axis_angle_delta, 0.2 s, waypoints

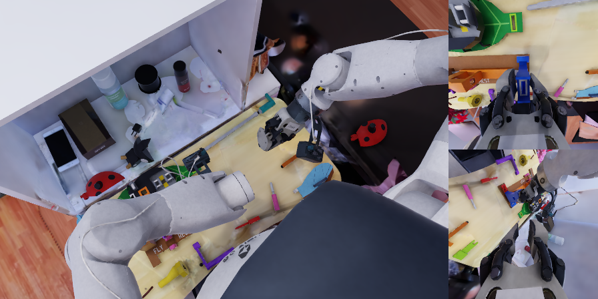R 313 -211 253, -4 76 -64, 44 59 67, 18. L 326 -61 91, 31 -3 -95, -5 -100 1, 26. Camera 131 39 1150, 25 -17 -95, -57 -82 0

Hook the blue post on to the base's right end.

right position: 0.0 0.0 0.0; rotation: -0.45 0.89 0.02 0.1; gripper: 1.9
left position: -0.2 0.0 -0.1; gripper: 4.0
